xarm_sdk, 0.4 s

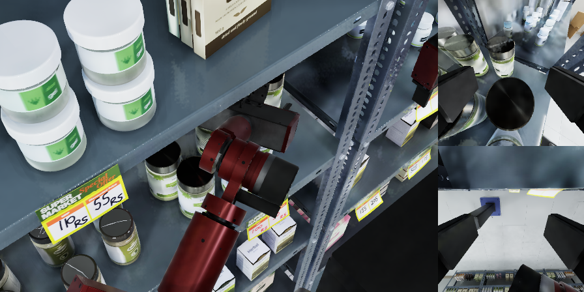R 290 -435 113, 0 -2 -100, 1 -100 2, 78. L 442 -129 144, 41 -71 -57, -87 -50 0, 78. Camera 5 318 888, 46 -36 -81, -62 -78 0
right.set_servo_cartesian([289.9, -435.2, 113.0, 179.0, 0.3, 0.3])
right.set_gripper_position(847)
left.set_servo_cartesian([442.0, -129.2, 144.2, 179.9, -55.1, -59.8])
left.set_gripper_position(850)

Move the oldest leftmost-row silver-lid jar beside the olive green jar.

right.set_gripper_position(839)
left.set_servo_cartesian([523.7, -66.4, 149.7, 178.9, -59.5, -52.0])
